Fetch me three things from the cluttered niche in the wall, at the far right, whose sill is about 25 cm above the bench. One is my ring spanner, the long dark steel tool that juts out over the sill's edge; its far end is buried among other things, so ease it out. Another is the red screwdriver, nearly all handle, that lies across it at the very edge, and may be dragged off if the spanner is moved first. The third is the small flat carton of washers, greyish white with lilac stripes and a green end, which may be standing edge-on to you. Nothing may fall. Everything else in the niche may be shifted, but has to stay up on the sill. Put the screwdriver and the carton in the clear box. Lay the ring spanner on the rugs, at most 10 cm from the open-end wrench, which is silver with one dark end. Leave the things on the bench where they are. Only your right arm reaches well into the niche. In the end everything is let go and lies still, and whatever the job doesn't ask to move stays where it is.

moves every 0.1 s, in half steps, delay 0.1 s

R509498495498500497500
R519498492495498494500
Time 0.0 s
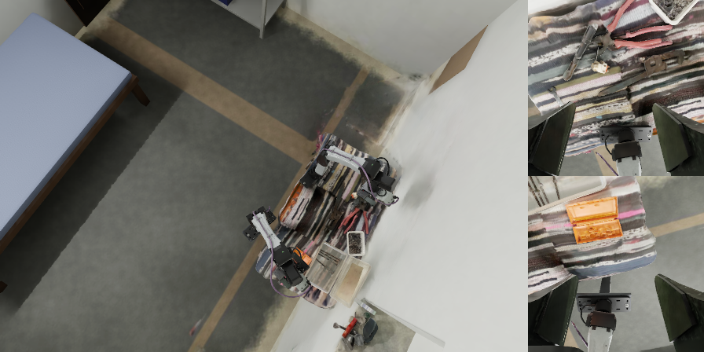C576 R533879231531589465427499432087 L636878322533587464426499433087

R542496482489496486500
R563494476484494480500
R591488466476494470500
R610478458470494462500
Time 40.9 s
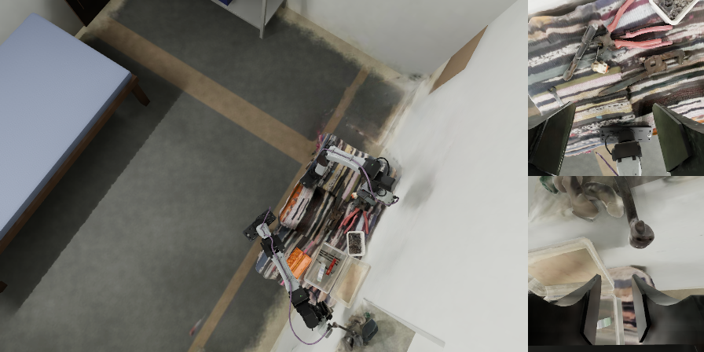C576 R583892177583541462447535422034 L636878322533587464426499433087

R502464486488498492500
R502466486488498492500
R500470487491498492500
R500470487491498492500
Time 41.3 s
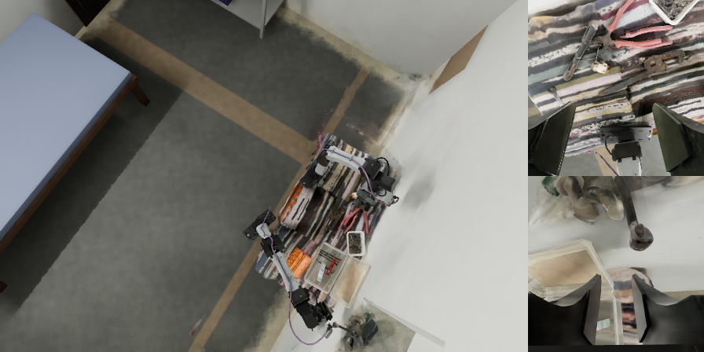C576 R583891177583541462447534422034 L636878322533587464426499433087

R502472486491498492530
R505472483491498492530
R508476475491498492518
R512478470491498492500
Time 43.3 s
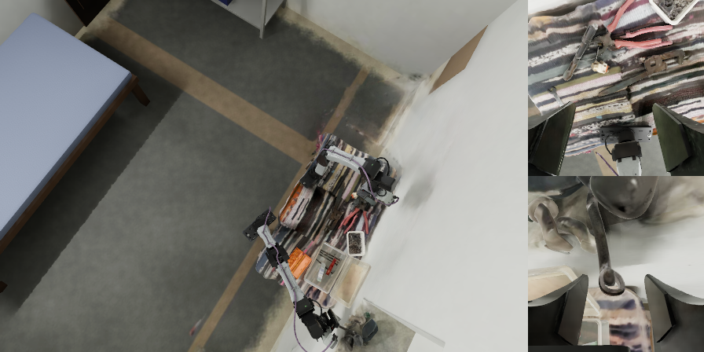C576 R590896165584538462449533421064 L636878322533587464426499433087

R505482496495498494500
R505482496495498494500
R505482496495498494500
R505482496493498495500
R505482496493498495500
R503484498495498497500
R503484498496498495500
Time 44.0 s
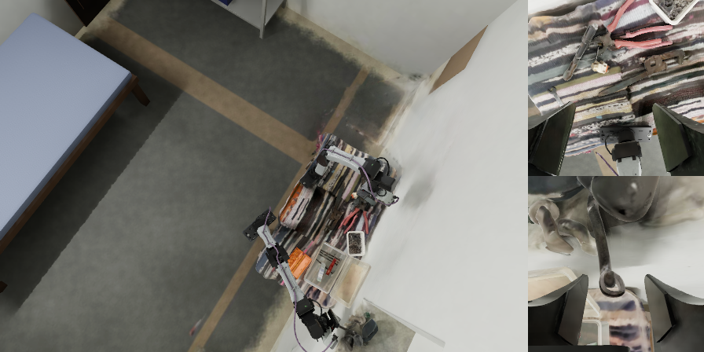C576 R590895165585537462449534421064 L636878322533587464426499433087

R503484498496498495500
R503484498496498495500
R503484498495498497500
R503484498495498497500
R503486498495498497500
R503486498495498497500
R503486498495498497500
R502486496495498497500
R502486496495498497500
R502488496
R502488496
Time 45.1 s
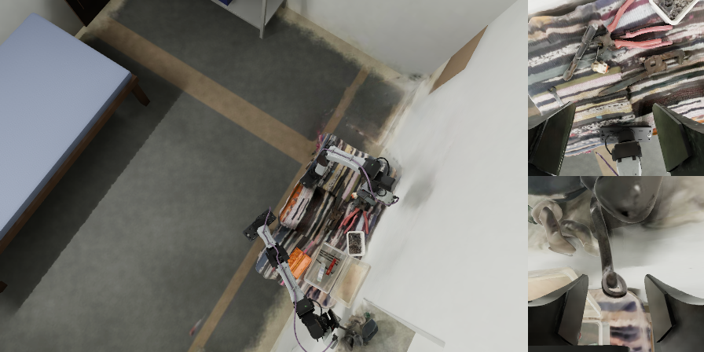C576 R590895165585536462450534420064 L636878322533587464426499433087

R500490497
R499490496
R500492497
R500492497
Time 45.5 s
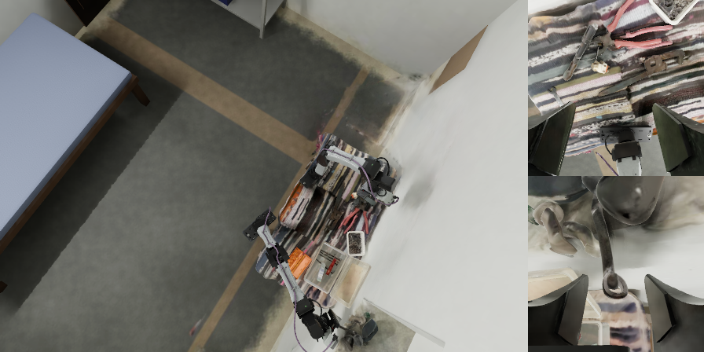C576 R590894165585536462451533420064 L636878322533587464426499433087

R499492496
R500492497497500500460
R499492496497500500460
R500492497497500500460
R499494496497500500475
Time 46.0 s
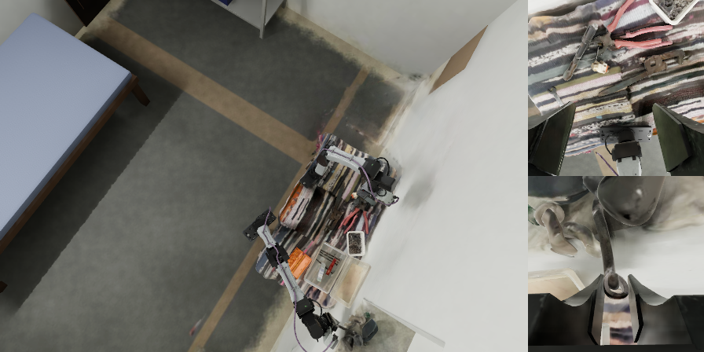C576 R591894165586535462451533420025 L636878322533587464426499433087

R498496497499500498477
R499496498499500498477
R500496497497500500477
R500496497
R498496497
R498496497
R498496497
R500496497
R500496497
R500494497
R500492497
R500486497498502497490
R502480496
R503470495496502495490
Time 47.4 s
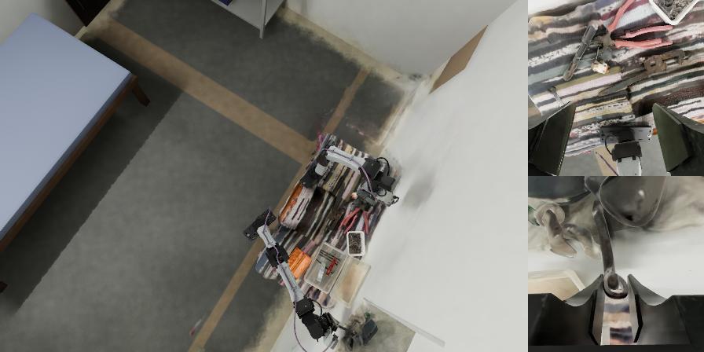C576 R591894165586535462451533420025 L636878322533587464426499433087

R503462495495502494490
R505452493492502493490
R505444493491504492490
R505434493488504489490
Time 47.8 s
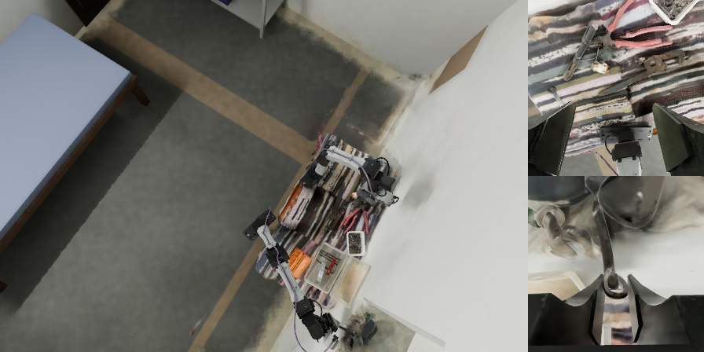C576 R591894164586536462450535420025 L636878322533587464426499433087

R507426492486504488490
R507418492483504485490
R509408493480504485490
R509406493479504483490
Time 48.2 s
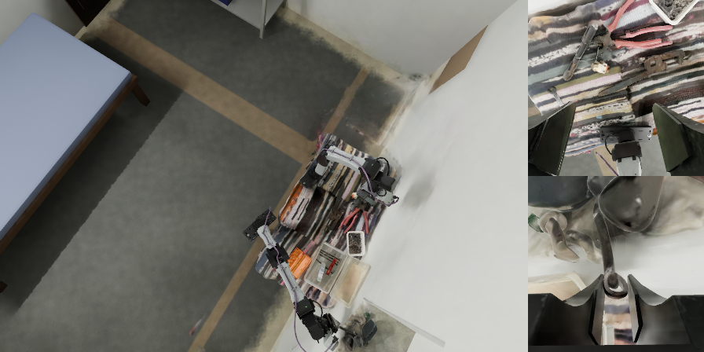C576 R591892164585535462450537422025 L636878322533587464426499433087

R511398491478506482490
R509392493477506480490
R508386491473506478490
R508376491471506477490
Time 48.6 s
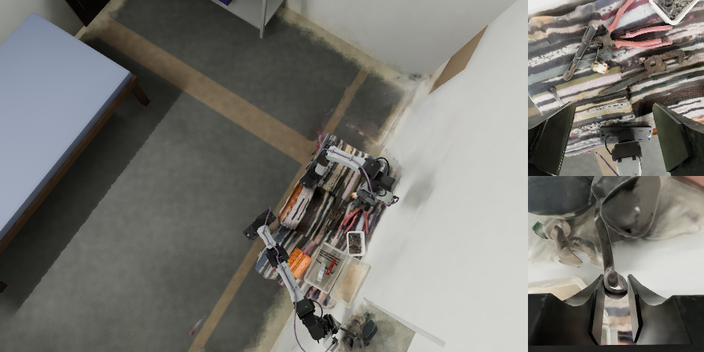C576 R591890163585533460449539423025 L636878322533587464426499433087

R507366492469506477490
R506356495466508473490
R505348496463508473490
R503344500465508472490
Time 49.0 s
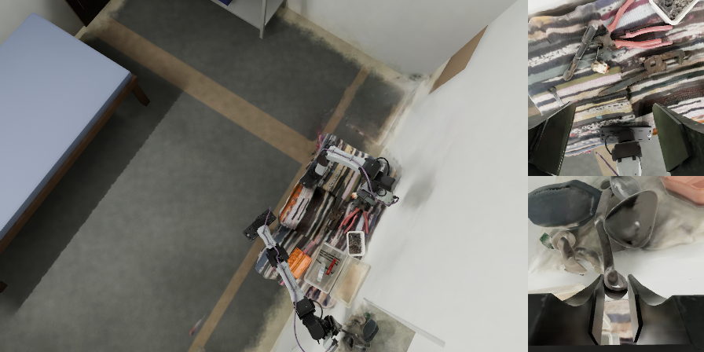C576 R592885161586527457449539423025 L636878322533587464426499433087

R498342507466508473490
R495336509465510472490
R493330511465510472490
R491330515465510472490
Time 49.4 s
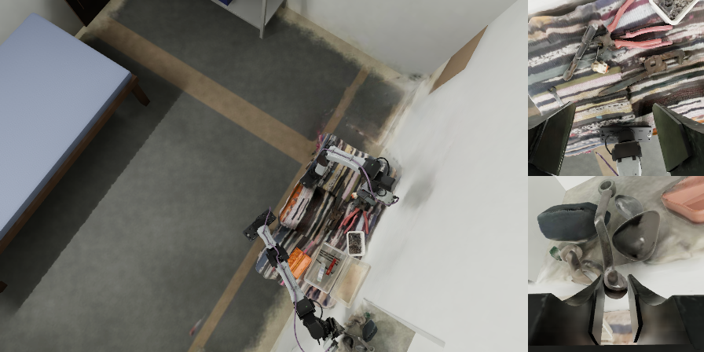C576 R593881160587522455450540423025 L636878322533587464426499433087

R489332519466510473490
R489340519466510476490
R489350522468508479490
R489362522471508482490
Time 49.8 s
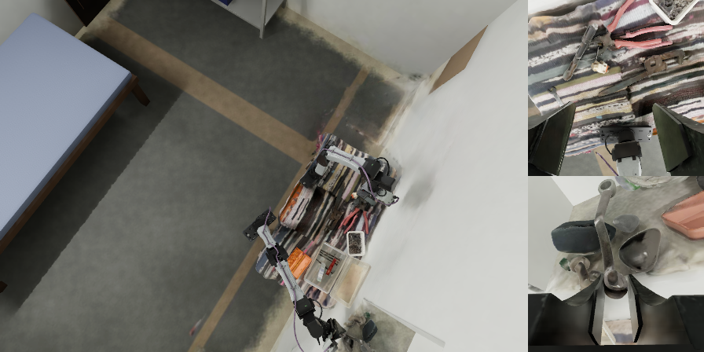C576 R593875160587516453451540423025 L636878322533587464426499433087

R489370522472508484490
R489372522472506484490
R490372523472506484490
R490370523472506484490
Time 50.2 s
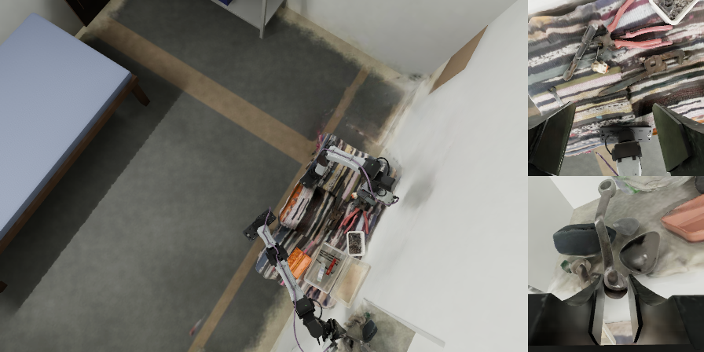C576 R593875159586515452450540423025 L636878322533587464426499433087

R490372523472506484490
R490372523472506484490
R490372523472506484490
R490372523472506484490
R490372523472506484490
R490378523473504486490
R493400521477502487490
R497438512484502492490
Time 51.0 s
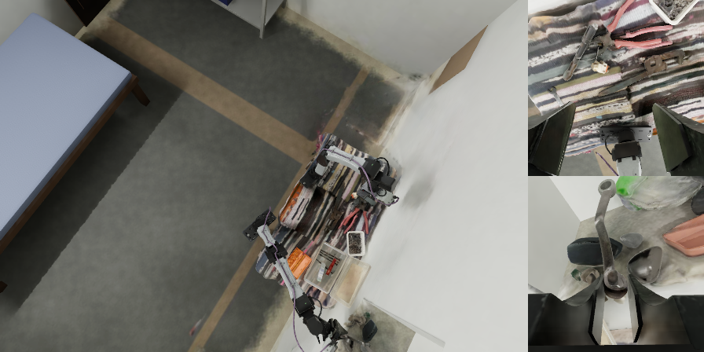C576 R592861162586505450451535420025 L636878322533587464426499433087

R500482503496502498490
R502510496
R501516494
R501516494
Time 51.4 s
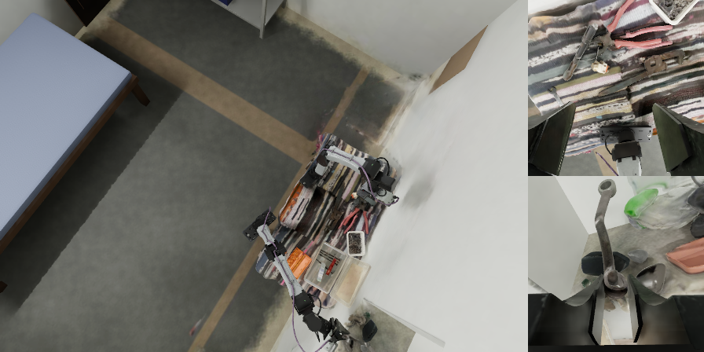C576 R592856163586501449452532419025 L636878322533587464426499433087

R501518494
R501520494
R501522494505502503490
R501522494505502503490
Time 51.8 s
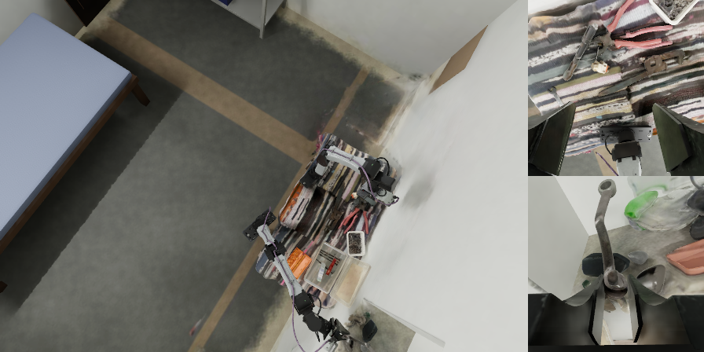C576 R592855162586500449451532419025 L636878322533587464426499433087

R502524496505502503490
R502524496505502503490
R502524496505500503490
R502524496505500503490
R500524497505500503490
R497522500505500503490
R489522506505500503490
R483522514505500503490
R466520527505500503490
R452510536
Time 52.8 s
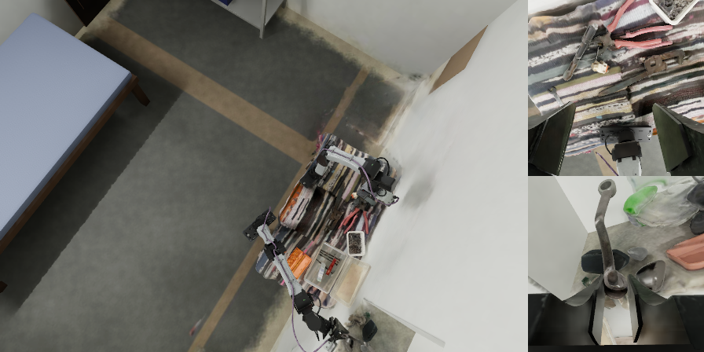C576 R591857164586503449451533419025 L636878322533587464426499433087

R437498550
R423492554
R410494564
R409500572
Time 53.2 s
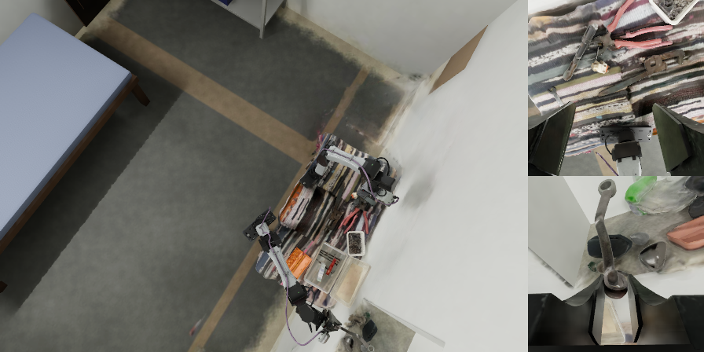C576 R582857172585504447449534421025 L636878322533587464426499433087

R421518591497494502490
R434534604498490504490
R463560617496486508490
R484578621496484511490
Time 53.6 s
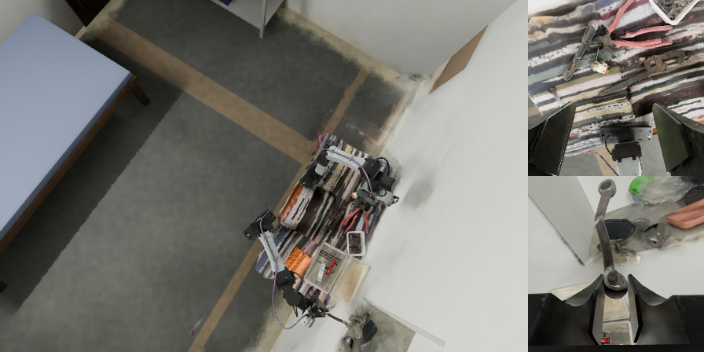C576 R568856190585502448450533420025 L636878322533587464426499433087

R504596624494484515490
R522606631494484518490
R529610636492484519490
R523610632492488519490
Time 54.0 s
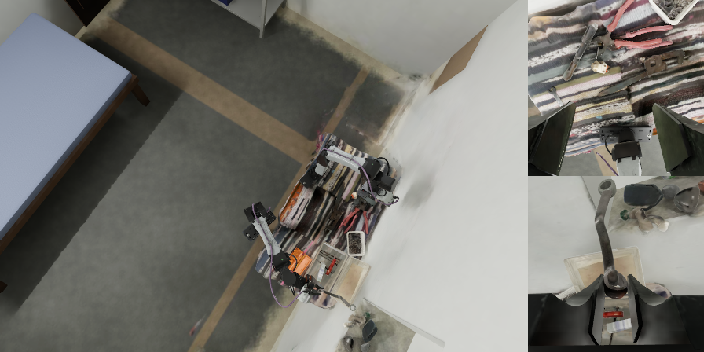C576 R569866211589505455456529415025 L636878322533587464426499433087

R517610624489492519490 L498504497498498501500
R516614620491494520490 L494506492500494503500
R520616615491494520490 L486518483499486506500
R522618608489496522490 L480528475499478511500
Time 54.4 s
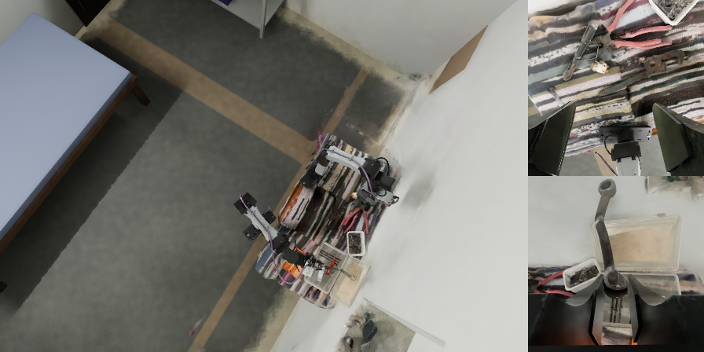C576 R574879237593509465464522410025 L635878322532587464427499432087

R527618598488496520490 L473540463498466514500
R532618592487496518490 L471540457496456514500
R538616583484494518490 L466548448495446517500
R544610578481492515490 L464550442494438518500
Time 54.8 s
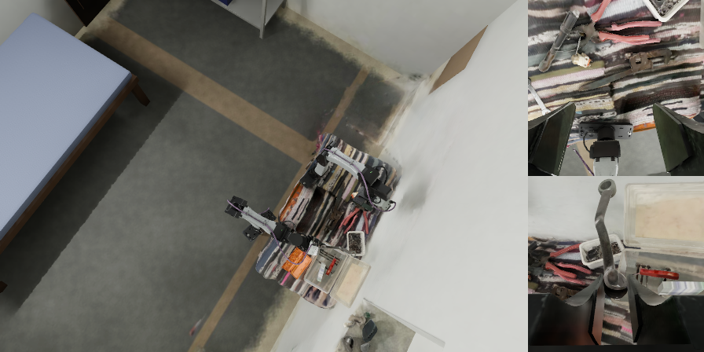C576 R579894259596515475472516405025 L629885316527591468435492424087

R549604568482492512490 L464552439494432518500
R554606564482490512490 L465558436494430518500
R550600557482490512490 L466564435495428519500
R545590554481490508490 L466568432495428522500
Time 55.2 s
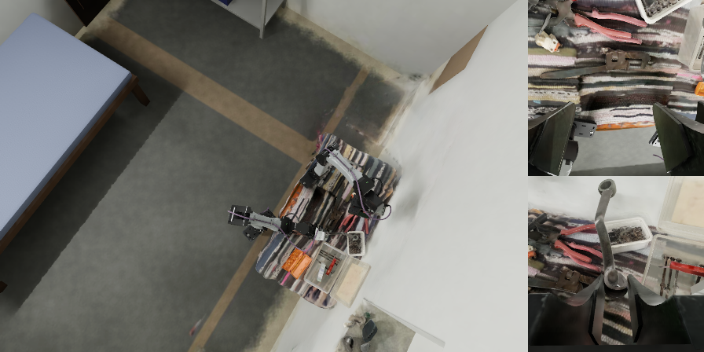C576 R588908275597520484482508402025 L620893307524593473458485410087

R538572544485496504490 L469566432496430521500
R531566539488498502490 L470562437496434521500
R520554525491502502490 L478552446498442517500
R511548514491504502490 L482546455498450514500
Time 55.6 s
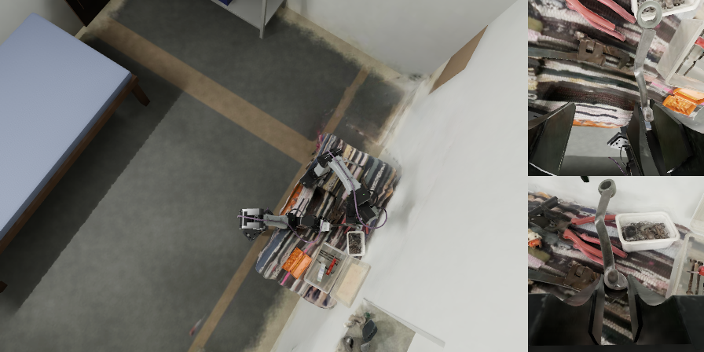C576 R595916284597521490489503401025 L613902297519596479487481403087

R502544503492506503490 L489536467499462508500
R497544500494506505490 L493532478501472504500
R493546495493504508490 L497524487502480503500
R491548495495504509490 L501520494503488500500
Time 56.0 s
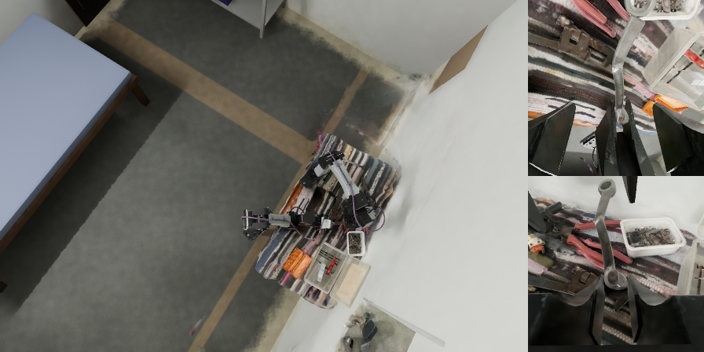C576 R597916287598517488488502401025 L611906292517596480505479402087

R488550494494502512490 L503518498504492499500
R488552494494502512490 L503516500506494498500
R486554496496502514490 L503514500506496498500
R486554496496502514490 L503516500506496498500
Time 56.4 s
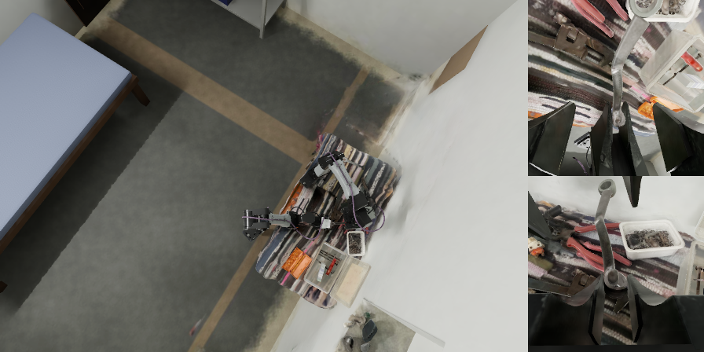C576 R598916287598516487487502401025 L611906292517596480508478403087

R486554496496500514490 L503516500506496498500
R488554497496500514490 L503516500506498498500
R488554497496500514490 L501516502506498498500
R488554497496500514490 L501516502506498498500
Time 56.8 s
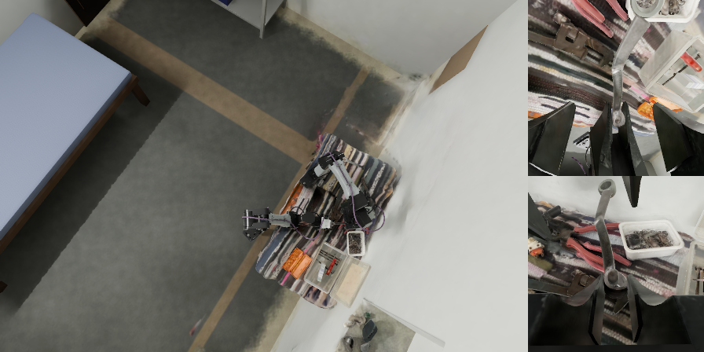C576 R598916286598516487487502401025 L611906291517596479509478403087

R488554497496500514490 L501516502506498498500
R488554497496500514490 L501516502506498498500
R488548497494500512490 L502516503506498498500
R492528496496500508490 L502514503506498498500
R498508497 L504510502
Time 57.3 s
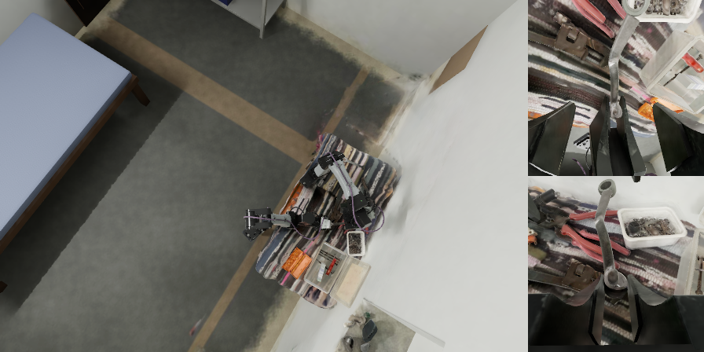C576 R596922286597522487487500401025 L611907292517597481509479403087

L503506500
L503506500
L503506500
L503504500
L503504500
L503504500
L503504500
L503504500
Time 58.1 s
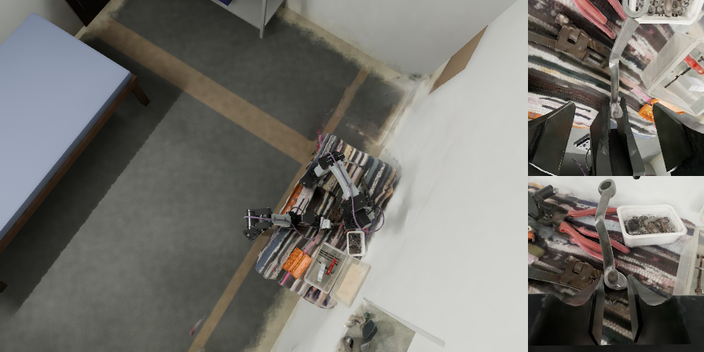C576 R596922286597522487487500401025 L611907292518597481509479403087

hold
hold
hold
hold
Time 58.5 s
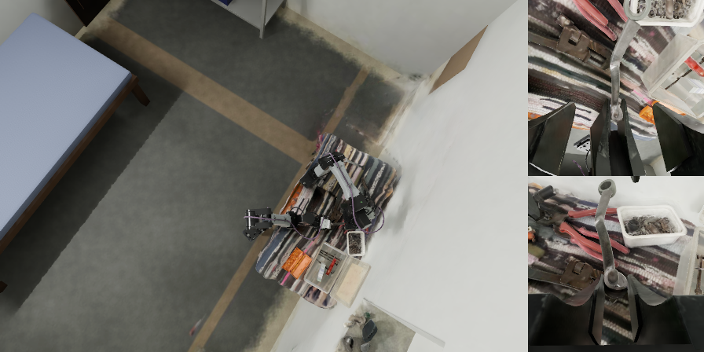C576 R596922286597522487487499401025 L611908292518597482509480402087

L500502500500500500460
L499506498500500500460
L499514496500500500466
L499522496500500500489
